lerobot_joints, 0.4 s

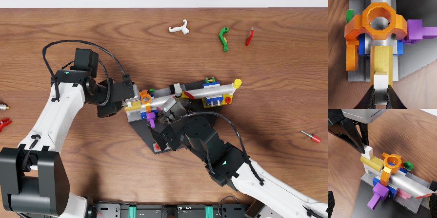R joints 46 72 34 9 0 2, 268 26 171, 62 63 -47, 71 -71 -2, 94. L joints -4 97 69 -53 29 71, 327 146 118, 11 -48 -87, -98 -21 -1, 12. Camera 41 24 908, 32 0 -95, 0 -100 0
{"right_j1.pos": 46.1, "right_j2.pos": 71.7, "right_j3.pos": 34.4, "right_j4.pos": 9.5, "right_j5.pos": 0.0, "right_j6.pos": 1.6, "right_grip.pos": 99, "left_j1.pos": -3.9, "left_j2.pos": 97.5, "left_j3.pos": 69.5, "left_j4.pos": -53.1, "left_j5.pos": 29.0, "left_j6.pos": 71.4, "left_grip.pos": 12}

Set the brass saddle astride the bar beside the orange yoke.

{"right_j1.pos": 46.3, "right_j2.pos": 71.7, "right_j3.pos": 34.3, "right_j4.pos": 9.5, "right_j5.pos": 0.1, "right_j6.pos": 1.6, "right_grip.pos": 100, "left_j1.pos": -5.3, "left_j2.pos": 98.0, "left_j3.pos": 69.7, "left_j4.pos": -52.1, "left_j5.pos": 28.8, "left_j6.pos": 69.7, "left_grip.pos": 0}
